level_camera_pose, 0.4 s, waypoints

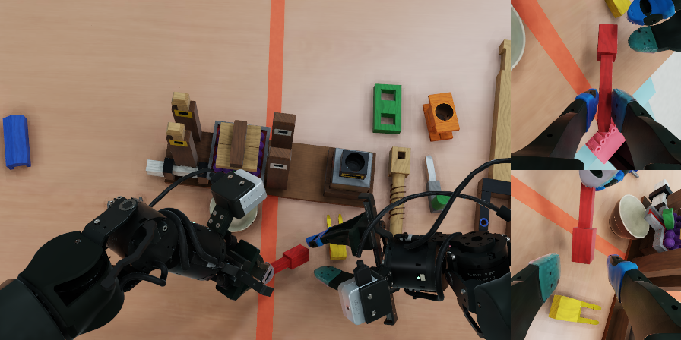R 77 860 151, -84 53 15, -23 -59 78, 35. L 6 847 132, 62 78 -7, 65 -56 -51, 9. Camera 914, 0 96 29, 100 0 0
R519715288416553515477441578035 L502712283562578493565444449009

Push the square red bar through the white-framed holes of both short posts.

R513719289416553514477442578036 L502712283562578493565444449000
